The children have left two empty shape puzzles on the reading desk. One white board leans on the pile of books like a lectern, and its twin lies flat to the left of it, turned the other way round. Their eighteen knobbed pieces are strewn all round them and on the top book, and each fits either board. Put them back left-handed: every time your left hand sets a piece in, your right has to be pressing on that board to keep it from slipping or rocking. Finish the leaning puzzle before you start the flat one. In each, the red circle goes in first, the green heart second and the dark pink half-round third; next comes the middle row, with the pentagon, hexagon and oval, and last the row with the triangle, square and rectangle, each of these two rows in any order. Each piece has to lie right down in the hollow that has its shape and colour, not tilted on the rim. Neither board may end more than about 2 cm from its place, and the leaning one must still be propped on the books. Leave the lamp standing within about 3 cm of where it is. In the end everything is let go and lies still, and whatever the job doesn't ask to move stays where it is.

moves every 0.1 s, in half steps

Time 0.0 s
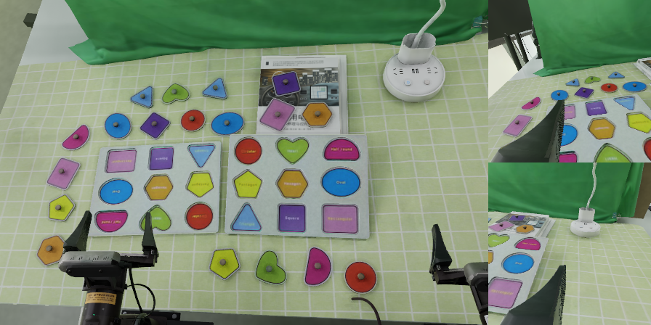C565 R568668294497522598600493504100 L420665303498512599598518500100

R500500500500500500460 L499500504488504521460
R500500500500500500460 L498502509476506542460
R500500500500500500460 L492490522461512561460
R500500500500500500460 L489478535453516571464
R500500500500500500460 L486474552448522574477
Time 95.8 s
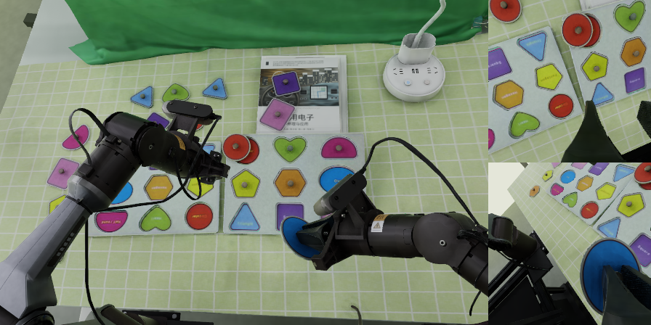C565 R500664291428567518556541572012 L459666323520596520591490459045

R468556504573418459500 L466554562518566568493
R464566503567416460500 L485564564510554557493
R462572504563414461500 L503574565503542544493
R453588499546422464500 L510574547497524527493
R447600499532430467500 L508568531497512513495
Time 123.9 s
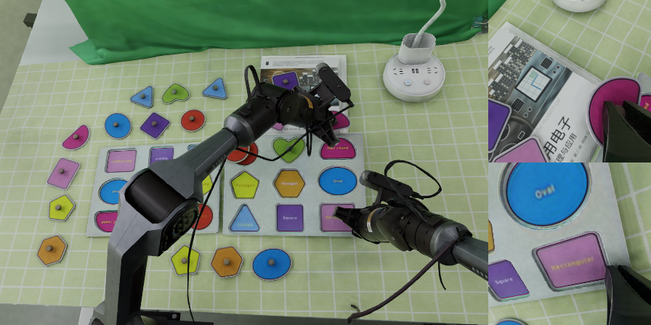C565 R531706305486596524591522465005 L520689362548582531552502414012

R503510495 L480524622498464492500
R503510495 L485536575499480496500
R503508495 L492526532502492498500
R503508495 L500510518
R503508495 L503492516505498497500
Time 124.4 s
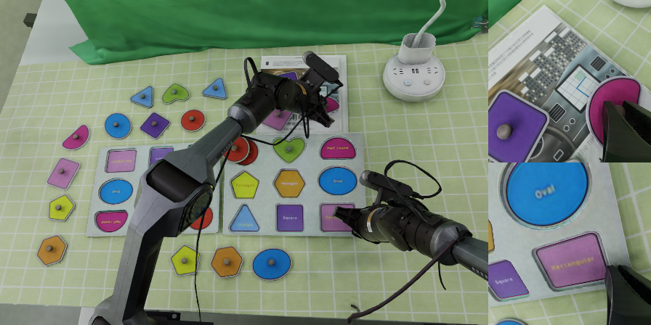C565 R531706305486596524591522465005 L517697373545582535561500421012

R503508495 L502490512
R505510495 L500490510
R503508495 L500490508
R503508495 L500490508
R503510495 L500490508
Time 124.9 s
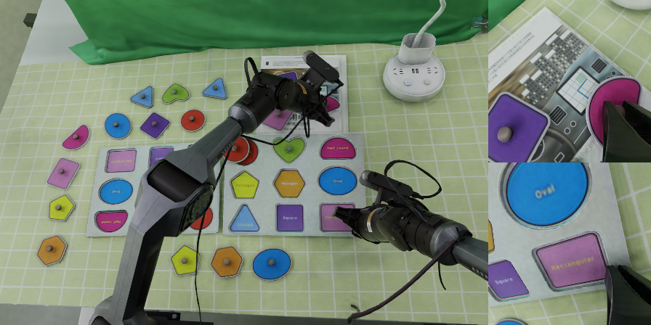C565 R531706305486596524591522465005 L517697374545582536561501421012

R503508495 L499492506
R503508495 L499492504
R503508495 L499492504
R503508495 L498492502
R503508495 L500494502
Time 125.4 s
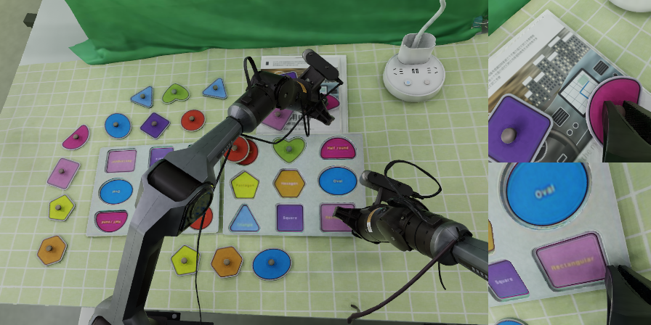C565 R531706305486596524591522465005 L517697375546581536562501421012

R505510495
R503508495
R503508495
R503508495
R503508495 L500498500500500498520
R503508495 L500498500500500498520
R503508495 L500498500500500500513
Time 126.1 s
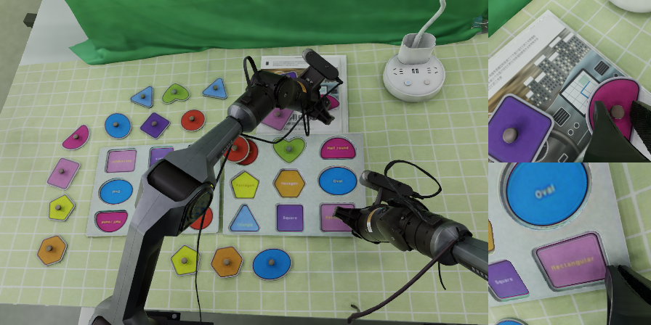C565 R531706305486596524591522465005 L517696375545581537562501421030

R503508495
R503508495
R503510495
R503508495
R503508495 L500488498
R503508495 L500474498
R505510495 L476466482497494513500
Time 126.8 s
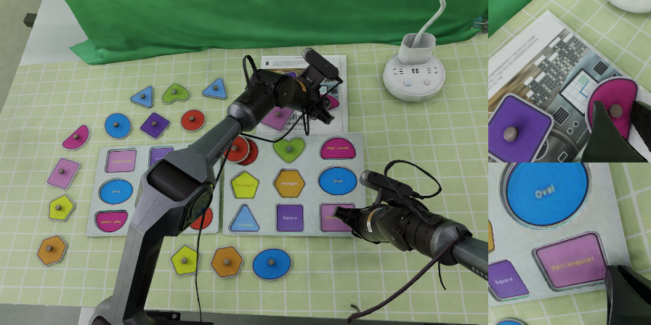C565 R531706305486596524591522465005 L516695374545582536562500421031

R503510495 L450462465491488526500
R503508495 L428470429490486539500
R503508495 L420486396487488548500
R503508495 L431506379488494543500
R503508495 L445514379491500538500
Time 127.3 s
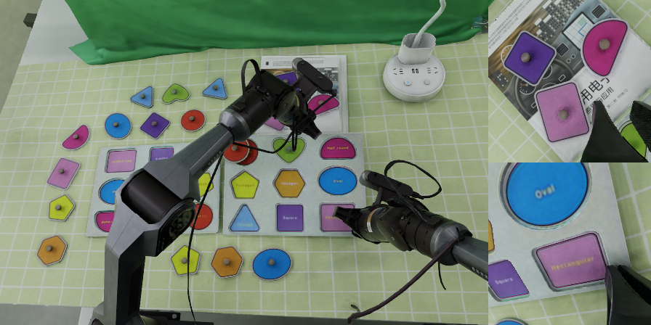C565 R531706305486596524591522465005 L503689359521592533566511426031

R503510495 L458528404493504526500
R503510495 L467538429492506520500
R505508495 L480532461494504511500
R503508495 L492518483
R503508495 L501506494
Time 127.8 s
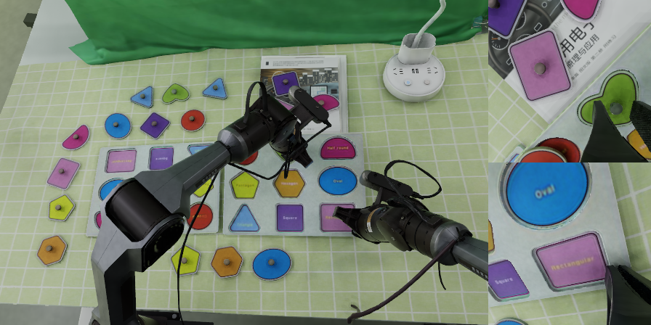C565 R531706305486596524591522465005 L497694347511596527563514424031

R503508495 L504500497
R505510495 L504500497
R503510495 L504502497
R503508495 L504502497
R503508495 L502502498
R503510495
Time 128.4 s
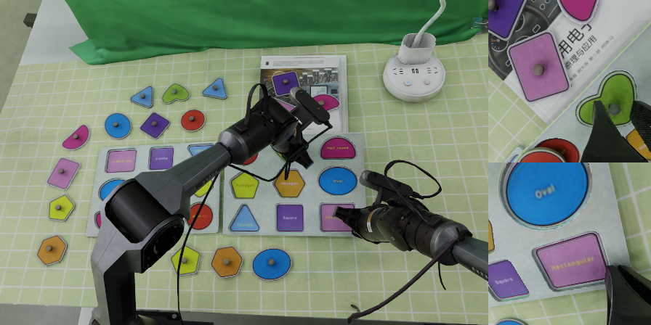C565 R531706305486596524591522465005 L498694347511595528563515424031

R505508495
R503508495
R503510495
R505510495 L500516498500500500495
R505508495 L499534496498500500495
R503508495 L500536498498500500493
R503508495 L500532502498500500493
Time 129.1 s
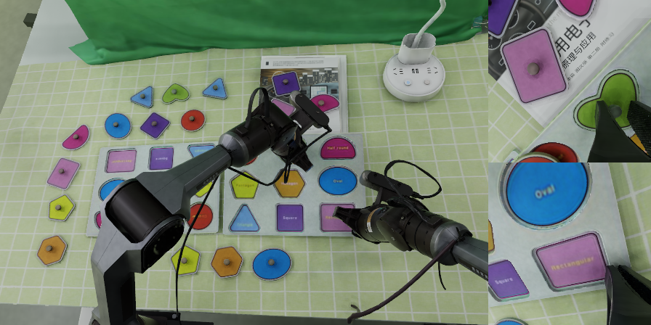C565 R531706305486596524591522465005 L498696347512595528563515424026

R503508495 L498524502498500502493
R503508495 L498520500498500502493
R505508495 L496516501498500502493
R503510495 L496514501498500502493
R503510495 L496514501496500503493
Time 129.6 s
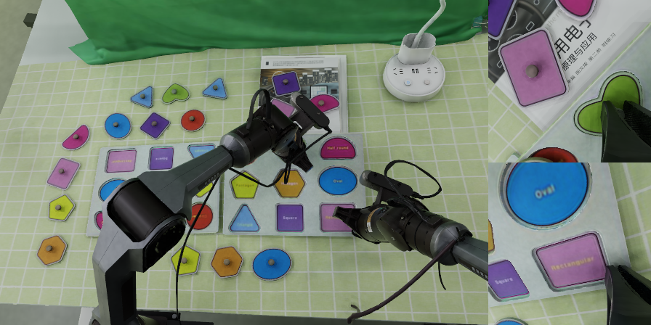C565 R531706305486596524591522465005 L498697347512595529562516423013

R503508495 L498514498496498501494
R505508495 L497500496498498500495
R503508495 L497486496498498500495
R503508495 L498468492498498500495
R503508495 L498448488498498500506
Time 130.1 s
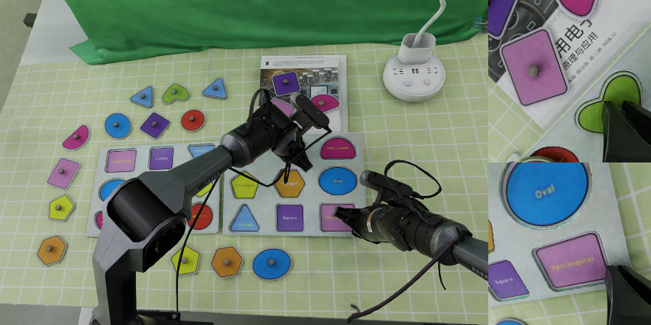C565 R531706305486596524591522465005 L498697347511595529562516423012

R505510495 L485442477494496499500
R503508495 L471442467491494498500
R503508495 L438462447487490498500
R505510495 L404482432484488499500
R505508495 L377502419482482502500
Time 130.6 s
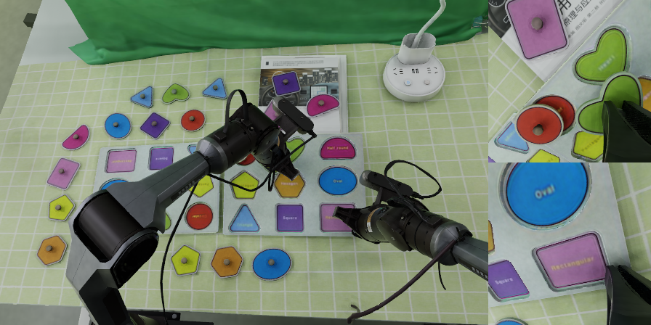C565 R531706305486596524591522465005 L487691337508597521566510426012

R503508495 L369508418484480501500
R503510495 L371510418485476499500
R505508495 L373512418487474498500
R503508495 L375514417489468496500
R503510495 L375518417489464496500
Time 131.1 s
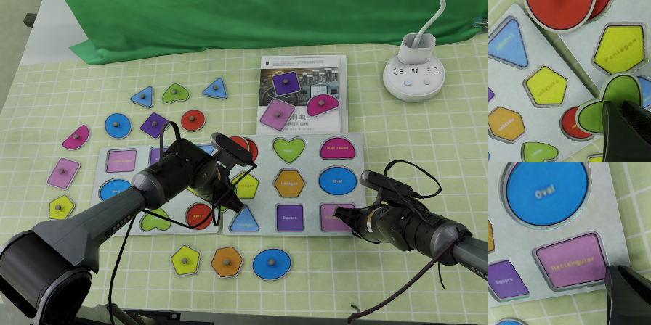C565 R531706305486596524591522465005 L459694318504599511578504438012

R503508495 L373520418491458496500
R505508495 L375522417493454495500
R503508495 L375524419497444495500
R503508495 L375526419497438495500
R505508495 L382528432505432495500
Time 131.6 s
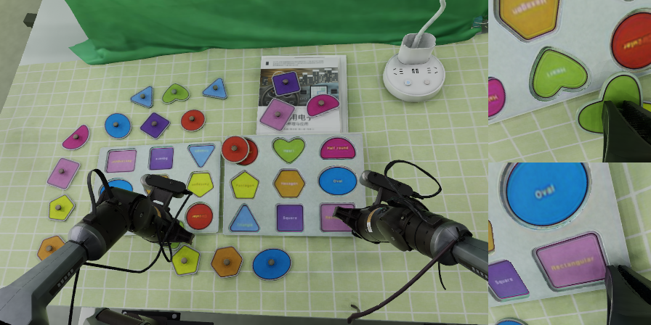C565 R531706305486596524591522465005 L434699302502600507594500466012

R503508495 L389530445513430495500
R503510495 L421530453514444497500
R505510495 L446530456508460500500
R503508495 L476524472504480499500
R503508495 L490520490504490499500
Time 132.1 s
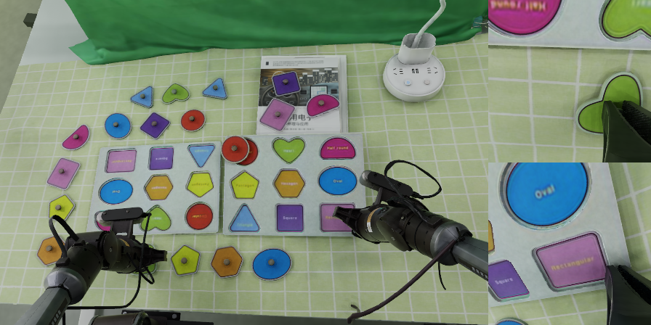C565 R531706305486596524591522465005 L418707290500599511600500502012

R505508495 L496510503
R503508495 L499504504
R503508495
R503508495
R503508495
R505510495
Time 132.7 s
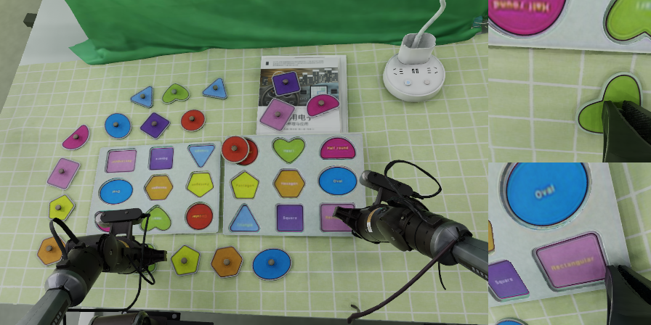C565 R531706305486596524591522465005 L418707290500599514600500504012

R505510495
R503508495
R503508495 L500500500500500500520
R503510495 L500500500500500500520
R505508495 L500500500500500500513
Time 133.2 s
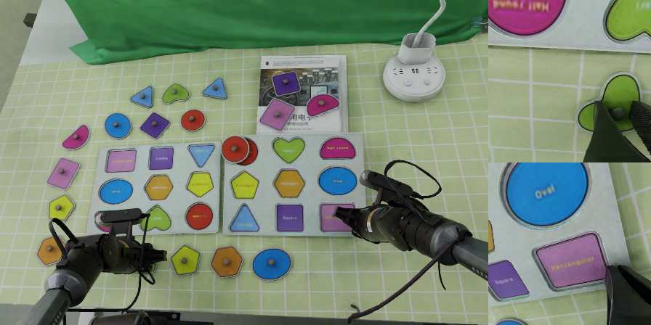C565 R531706305486596524591522465005 L418707290500599514600499504030

R503508495
R503510495
R503508495
R505508495
R505510495 L500488500
R503508495 L500476500
R503508495 L504456499498504500500
R505510495 L508438500498508502500
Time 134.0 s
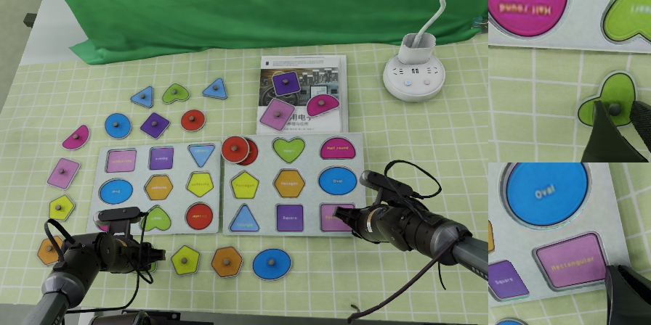C565 R531706305486596524591522465005 L418704291500599513600499503031

R505510495 L534430538501528504500
R503508495 L559430572503544505500
R503508495 L580440600502548508500
R505510495 L589454608498546509500
R503508495 L593466608498538509500
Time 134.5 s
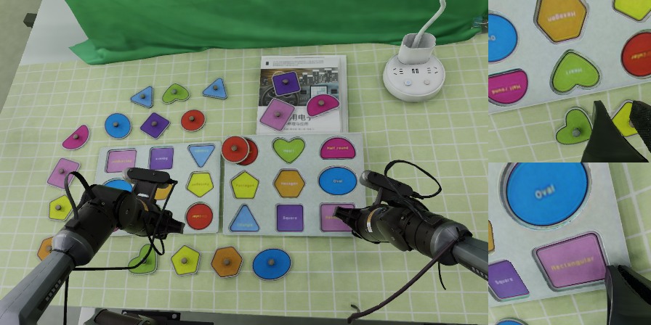C565 R531706305486596524591522465005 L432693307502599513597502474031

R503508495 L593474608498532509500
R503508495 L596476609502524508500
R505510495 L596480609504520507500
R503508495 L598484611507514507500
R503508495 L598486611509512506500
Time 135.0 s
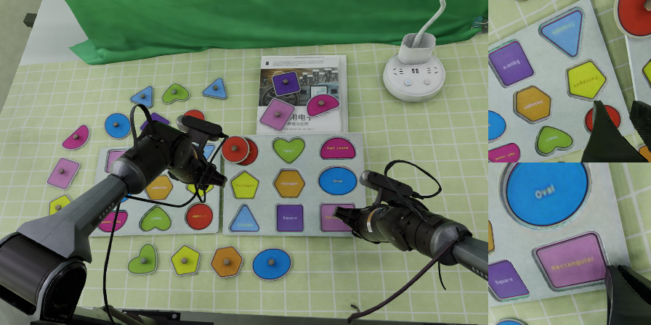C565 R531706305486596524591522465005 L453690331501599515591506459031

R503508495 L598492611515510501500
R505510495 L596496609518508496500
R505508495 L569510580512506498500
R503508495 L546520554508504498500
R503508495 L522512526
